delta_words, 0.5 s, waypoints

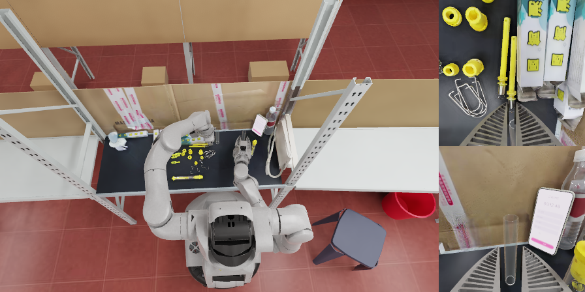R 145 1368 768, 12 42 90, 99 -2 -12, 33. L -47 1433 773, 13 99 11, -8 -10 99, 10. Camera 1453, 0 89 46, 100 0 0

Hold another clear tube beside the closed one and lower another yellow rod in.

R up 2 away 6 tipleft 1 open 2 L down 1 tipaway 0 open 2
